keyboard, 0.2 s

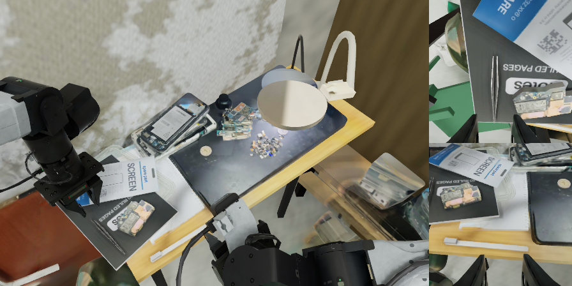R 2 521 219, -55 50 67, 76 -2 65, 29. L -243 547 283, 11 98 -17, 66 6 75, 27. Camera 658, 0 78 62, 100 0 0

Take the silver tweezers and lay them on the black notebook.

L> r1
